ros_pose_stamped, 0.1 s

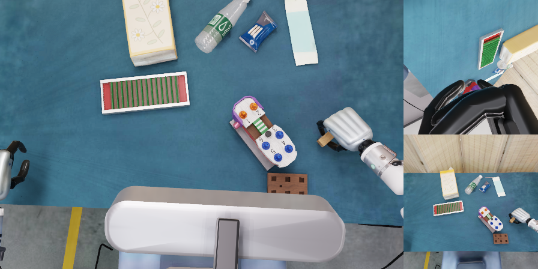R 410 -329 56, -25 40 -88, 85 53 0, 21, tips -22 103 110, -42 122 137, -43 79 92, -54 79 74, -68 84 61. L 320 420 187, 42 -61 -67, 88 9 47, 17, tips 29 97 114, 53 115 133, 49 78 87, 63 78 74, 72 83 55. Camera 209 1 1117, 19 1 -98, 3 -100 0
right_pose: {position: {x: 0.4105, y: -0.3289, z: 0.0555}, orientation: {x: -0.469, y: -0.849, z: -0.116, w: 0.214}}
right_gripper: {position: 0.0212}
right_thumb: {thumb_x: -0.0217, thumb_y: 0.1033, thumb_z: 0.1100}
right_index: {index_x: -0.0416, index_y: 0.1220, index_z: 0.1373}
right_middle: {middle_x: -0.0427, middle_y: 0.0793, middle_z: 0.0925}
right_ring: {ring_x: -0.0543, ring_y: 0.0789, ring_z: 0.0742}
right_little: {little_x: -0.0684, little_y: 0.0842, little_z: 0.0614}
left_pose: {position: {x: 0.3202, y: 0.4196, z: 0.1866}, orientation: {x: 0.671, y: 0.621, z: -0.056, w: 0.401}}
left_gripper: {position: 0.0175}
left_thumb: {thumb_x: 0.0285, thumb_y: 0.0974, thumb_z: 0.1144}
left_index: {index_x: 0.0529, index_y: 0.1152, index_z: 0.1333}
left_middle: {middle_x: 0.0494, middle_y: 0.0780, middle_z: 0.0866}
left_ring: {ring_x: 0.0633, ring_y: 0.0782, ring_z: 0.0739}
left_little: {little_x: 0.0722, little_y: 0.0835, little_z: 0.0546}

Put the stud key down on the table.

right_pose: {position: {x: 0.4125, y: -0.3258, z: 0.0585}, orientation: {x: -0.467, y: -0.850, z: -0.121, w: 0.213}}
right_gripper: {position: 0.0000}
right_thumb: {thumb_x: -0.0219, thumb_y: 0.1031, thumb_z: 0.1104}
right_index: {index_x: -0.0415, index_y: 0.1213, index_z: 0.1370}
right_middle: {middle_x: -0.0427, middle_y: 0.0793, middle_z: 0.0924}
right_ring: {ring_x: -0.0542, ring_y: 0.0789, ring_z: 0.0741}
left_pose: {position: {x: 0.3203, y: 0.4194, z: 0.1867}, orientation: {x: 0.671, y: 0.621, z: -0.056, w: 0.401}}
left_gripper: {position: 0.0180}
left_thumb: {thumb_x: 0.0281, thumb_y: 0.0980, thumb_z: 0.1135}
left_index: {index_x: 0.0528, index_y: 0.1144, index_z: 0.1330}
left_ring: {ring_x: 0.0632, ring_y: 0.0782, ring_z: 0.0738}
